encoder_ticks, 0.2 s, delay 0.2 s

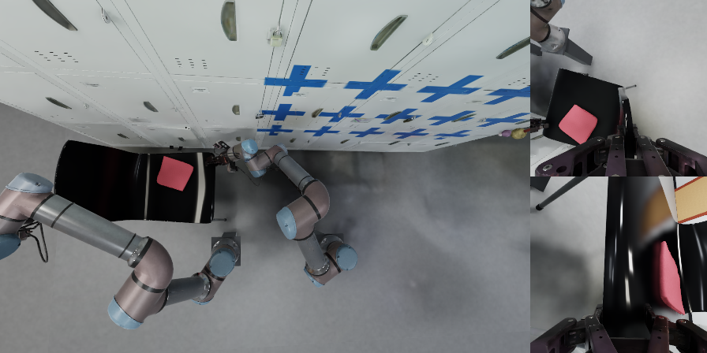R joints 122 -37 80 -152 -44 36, 491 385 13, -19 73 -66, 1 67 74, 58. L joints 145 -64 45 -62 -95 45, 262 865 404, 0 -19 -98, -21 96 -19, 13. Camera 301 202 1327, 9 -9 -99, -1 -100 9
3432,1630,2962,321,1553,2456,58,3702,1322,2557,1348,961,2554,13

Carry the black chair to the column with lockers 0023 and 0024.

3437,1640,2951,308,1557,2464,47,3704,1329,2547,1349,962,2559,0
